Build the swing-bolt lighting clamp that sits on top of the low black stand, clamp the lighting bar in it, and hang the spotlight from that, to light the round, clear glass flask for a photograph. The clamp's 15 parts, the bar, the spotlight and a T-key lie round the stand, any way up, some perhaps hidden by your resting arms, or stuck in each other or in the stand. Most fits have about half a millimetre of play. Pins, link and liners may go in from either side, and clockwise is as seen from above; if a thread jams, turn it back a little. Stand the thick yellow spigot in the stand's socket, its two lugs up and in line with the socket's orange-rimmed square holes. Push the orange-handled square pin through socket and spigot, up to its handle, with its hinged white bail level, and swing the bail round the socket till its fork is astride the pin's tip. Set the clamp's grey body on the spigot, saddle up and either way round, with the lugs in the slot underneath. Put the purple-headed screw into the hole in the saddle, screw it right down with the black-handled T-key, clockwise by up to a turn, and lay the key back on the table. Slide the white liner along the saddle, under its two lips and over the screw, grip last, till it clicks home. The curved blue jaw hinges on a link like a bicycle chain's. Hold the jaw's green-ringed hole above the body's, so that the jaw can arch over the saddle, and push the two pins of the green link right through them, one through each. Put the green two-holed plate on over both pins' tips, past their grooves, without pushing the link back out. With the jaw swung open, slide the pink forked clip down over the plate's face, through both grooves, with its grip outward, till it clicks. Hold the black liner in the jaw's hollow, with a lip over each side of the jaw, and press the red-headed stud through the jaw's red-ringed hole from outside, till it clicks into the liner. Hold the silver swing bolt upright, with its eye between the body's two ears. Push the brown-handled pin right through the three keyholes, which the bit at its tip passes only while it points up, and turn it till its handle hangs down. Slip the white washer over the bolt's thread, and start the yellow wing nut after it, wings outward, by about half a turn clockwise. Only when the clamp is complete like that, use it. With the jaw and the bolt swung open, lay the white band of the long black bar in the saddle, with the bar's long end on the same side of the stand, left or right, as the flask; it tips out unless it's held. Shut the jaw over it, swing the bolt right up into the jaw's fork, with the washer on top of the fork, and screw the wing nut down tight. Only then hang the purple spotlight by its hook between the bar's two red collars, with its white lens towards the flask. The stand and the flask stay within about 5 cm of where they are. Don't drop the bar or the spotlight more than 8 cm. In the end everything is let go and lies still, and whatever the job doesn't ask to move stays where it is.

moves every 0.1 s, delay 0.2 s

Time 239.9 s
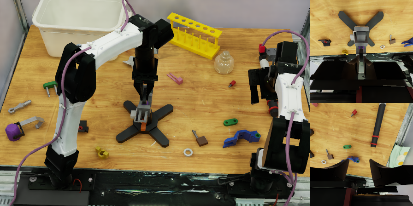C550 R591765481493583556599499513067 L496762480503600504597498474011

L500506502500560503490
L500505502500561503490
L501505503500561503490
L501505503500561503490
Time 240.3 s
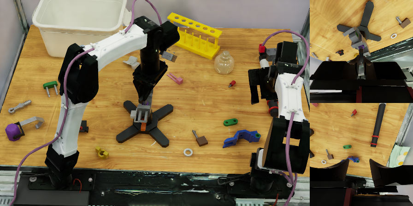C550 R591765481493583556599499513067 L496762480504600503570500429011

L501505503500561503490
L500506502499561503490
L500506502499561503490
L499505501500561503490
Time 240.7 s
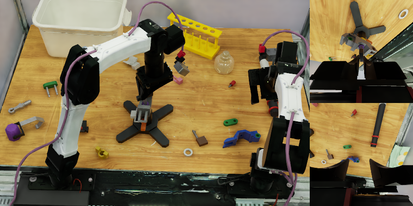C550 R591765481493583556599499513067 L496762480503600502530501405011

L500502501500561501490
L500500501501561500490
L501500502501561501490
L502501502500561501490
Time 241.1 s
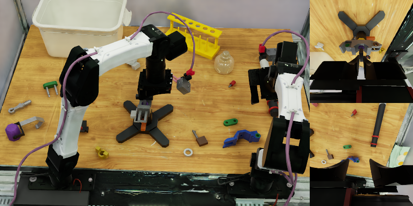C550 R591765481493583556599499513067 L495763481502600500477501403011

L502501502500561501490
L502501501500561501490
L502501501501561501490
L502500502501561501490
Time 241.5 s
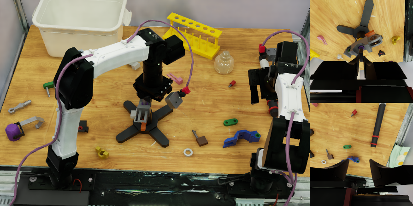C550 R591765481493583556599499513067 L495763481502600499430501428011

L502500502501545501490
L502501501500530501490
L502502501500517501490
L501503501499510501490
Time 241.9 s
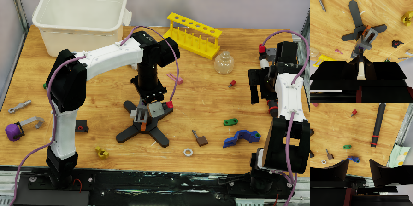C550 R591765481493583556599499513067 L496763481502600500406502465011

L501502501499507501490
L500502501499505501490
L500502501499503501490
L500502501
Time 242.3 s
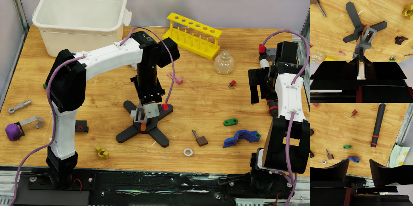C550 R591765481493583556599499513067 L496763481501600499404501473011

hold
hold
hold
hold
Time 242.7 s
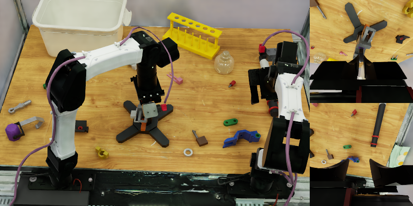C550 R591765481493583556599499513067 L496763481501600499403500475011

hold
hold
hold
hold
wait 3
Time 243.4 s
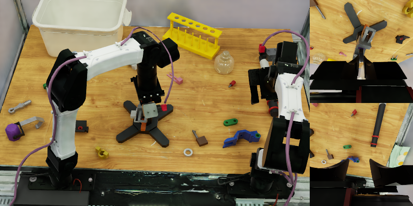C550 R591765481493583556599499513067 L496764482500600499403500474011

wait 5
L501499499500500500540
L501500498500500500540
L501500498500500500540
L501501498500500500532
L501501498500501500528
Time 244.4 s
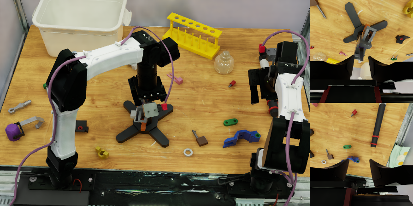C550 R591765481493583556599499513067 L496763482501600499404500474051

L501501498500501500518
L501501498499478500500
L501501498499456500500
L501501499499436499500
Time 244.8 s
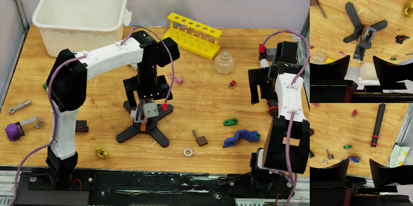C550 R591765481493583556599499513067 L496763482501600499404500471079

L499502498498425500500
L497501495498420500500
L496500495497418500500
L495500494497417500500
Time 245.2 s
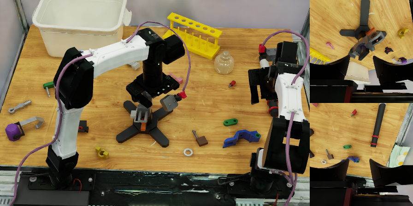C550 R591765481493583556599499513067 L497763483502600500439501421079

L495500496497416500500
L495500497498415500500
L497500497498415500500
L498500496498415500500
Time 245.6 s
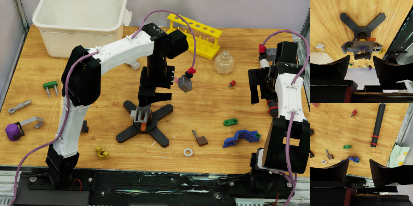C550 R591765481493583556599499513067 L496763482503600500511500401079

L500500497498415500500
L501500499499415499500
L502500500499416499500
L502500500499416499500
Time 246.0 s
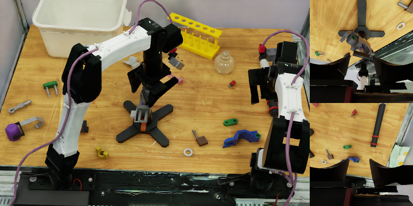C550 R591765481493583556599499513067 L496763480502600501584499446079

L500500499499416500500
L500497499500438499500
L501493501503461498500
L501493503504480498500
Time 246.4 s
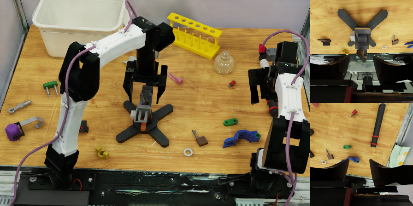C550 R591765481493583556599499513067 L496765479498600498600502509079

L500496502503490499500
L498498502503494499500
L497498501503497499500
L497497501
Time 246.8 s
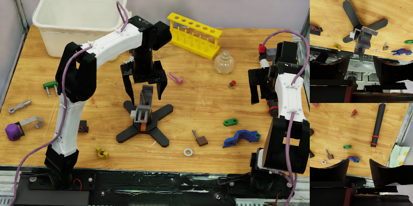C550 R591765481493583556599499513067 L497764480500600500597500525079

L497496502
L498497503
L498501502
L498502501
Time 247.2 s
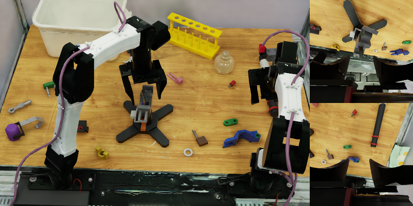C550 R591765481493583556599499513067 L497763480502600502596498527079

L498502500
L499502500
L499502500
L499502501
L499501500
L499501500499500501460
L500501500499500501460
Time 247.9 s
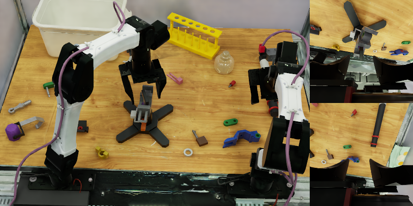C550 R591765481493583556599499513067 L497763480501600502596498527079

L500501500499501501460
L500501501500500501460
L501501501500500500463
L501501501500500500481
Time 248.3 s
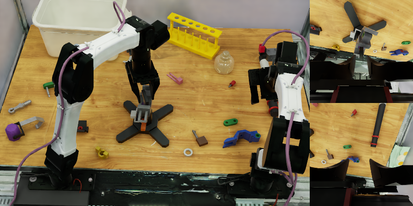C550 R591765481493583556599499513067 L497763480501600502596498527015

L501501501500500500489
L501501501500500500489
L501501501500500500489
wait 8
L500501499500517501490
L501501499500533501490
L501501499500547501490
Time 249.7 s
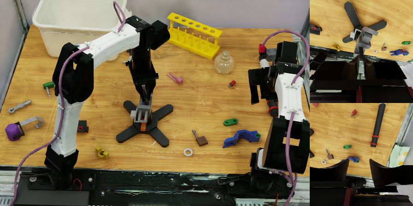C550 R591765481493583556599499513067 L497763480501600502597499525011

L501501498501554501490
L500501498502558500490
L500501499502559500490
L501501499502560500490
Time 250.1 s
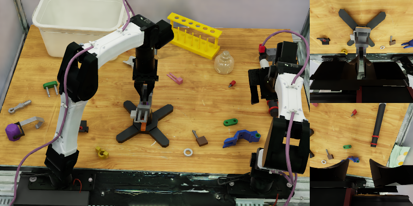C550 R591765481493583556599499513067 L496763480501600500599499483011

L501501499502561500490
L501501499502561500490
L501501499502561500490
L502501499501554500490
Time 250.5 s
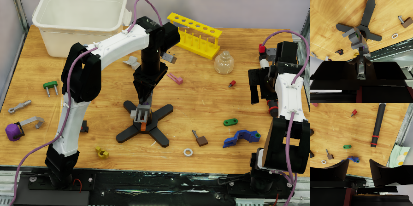C550 R591765481493583556599499513067 L495764480501600500571499429011

L502501499501548500490
L501501499501542500490
L501501498501539500490
L501500498501538499490
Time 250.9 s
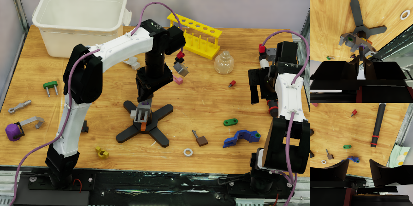C550 R591765481493583556599499513067 L495764481501600500534499406011

L501500497501537499490
L502500498501537498490
L502500497501537498490
L502500497501537498490
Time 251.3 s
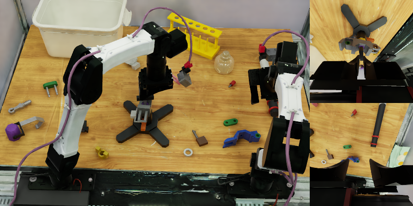C550 R591765481493583556599499513067 L495764481500600499502499400011

L502500497501537498490
L502500497501537499490
L502500497501536499490
L501500497501536499490
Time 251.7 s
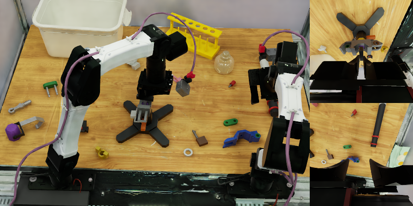C550 R591765481493583556599499513067 L495764481500600499470499405011

L501501497501537499490
L501501497501538499490
L500500500500500500490
L500500500500500500490
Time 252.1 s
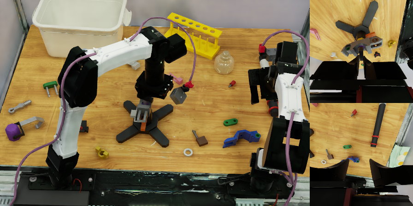C550 R591765481493583556599499513067 L495764482501600498450499414011

hold
hold
hold
L501500499500497500490
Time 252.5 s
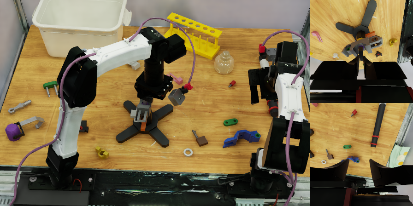C550 R591765481493583556599499513067 L495764482500600498450499413011

L501500499500493500490
L501496499500493500490
L501493498500494500490
L501489498500496499490
L501485498
L501479499
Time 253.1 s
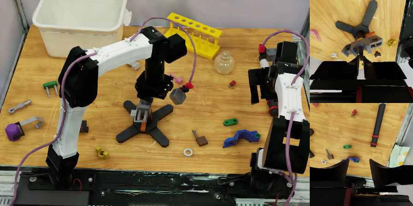C550 R591765481493583556599499513067 L495764482499600498453498412011

L501473499501498498490
L501474499502498497490
L501476499502499497490
L500481498502499496490
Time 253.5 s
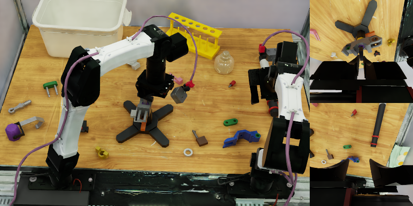C550 R591765481493583556599499513067 L495762482498600497454496411011

L497487495
L496490494
L497490494
L497490494
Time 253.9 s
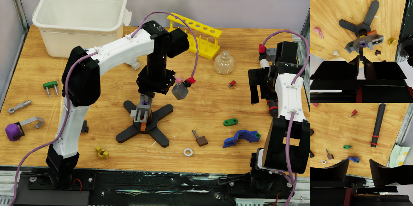C550 R591765481493583556599499513067 L496760483499600499454499411011

L498490495
L499493496
L501497497
L502501498
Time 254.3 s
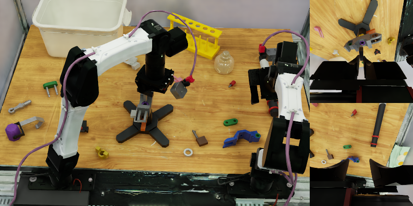C550 R591765481493583556599499513067 L495757482500600500454500411011

L502503499
L503502499
L502502499
L502502500
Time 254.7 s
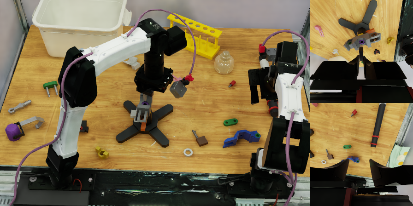C550 R591765481493583556599499513067 L495756482501600500454500411011

L502502500
L502502501
L501502501
L501502501
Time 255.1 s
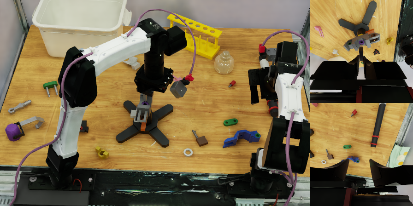C550 R591765481493583556599499513067 L495757481501600499455500411011

L501502501
L501502501
L501502501
L501502501
L501502501
hold
L495495501499498497490
L490489502498496492490
L483489503496494487490
L476490504496493483490
L474494502496493481490
L477499500496495479490
L482505501497496478490
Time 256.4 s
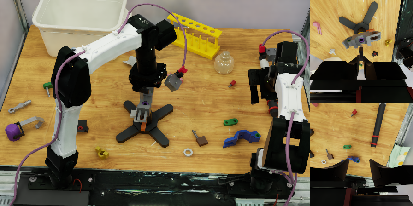C550 R591765481493583556599499513067 L488755483513599495464500407011

L484510503496496477490
L484513505497495475490
L483515506497495473490
L482518506497495472490
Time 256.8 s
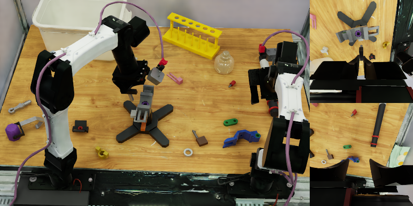C550 R591765481493583556599499513067 L480759483531595491473500404011

L483519506498495471490
L484522507499495470490
L485525506499495470490
L486527507500496470490
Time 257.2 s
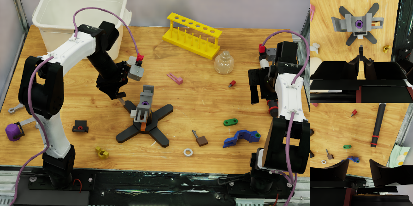C550 R591765481493583556599499513067 L470768484552585491486497401011

L488525507501497472490
L493520506502499476490
L497520504502500481490
L500518501502501484490
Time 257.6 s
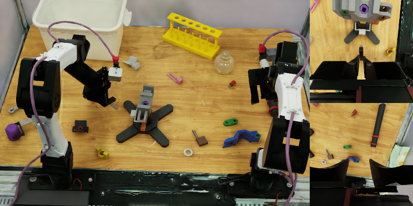C550 R591765481493583556599499513067 L462778486571570494495496400011

L501516499502501486490
L500515499501500488490
L500512499501500490490
L501510498501500491490
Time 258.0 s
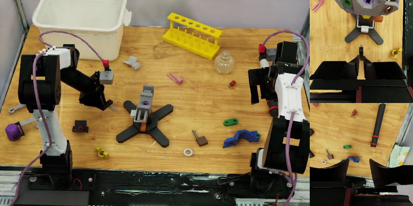C550 R591765481493583556599499513067 L461783487577564495496497400011

L501508497501500492490
L501508496500499492490
L500509496500499492490
L500508495499499493490
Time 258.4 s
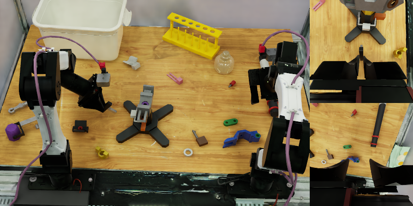C550 R591765481493583556599499513067 L460786488579561496496498400011

L501506495499500494490
L502502494500500494490
L503500494500500495490
L503500494500500495490
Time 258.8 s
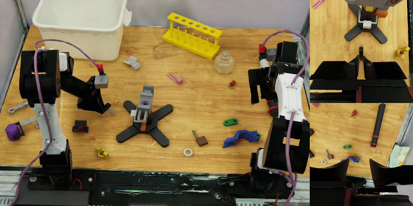C550 R591765481493583556599499513067 L460788488580559496497498400011

L503500494499500495490
L503500493499500495490
L502500494499500496490
L501500495499500497490
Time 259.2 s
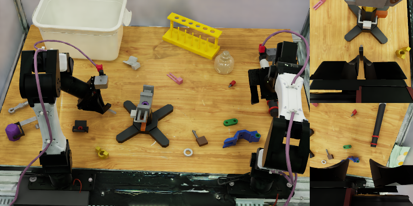C550 R591765481493583556599499513067 L460788488582558497497499400011

L501499498
hold
L500500498
L500500498
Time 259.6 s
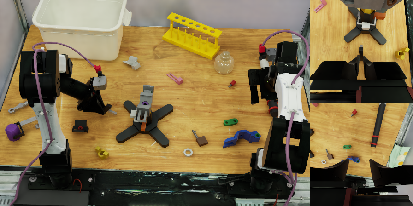C550 R591765481493583556599499513067 L460788487583555497497499400011

L500500498
hold
hold
hold
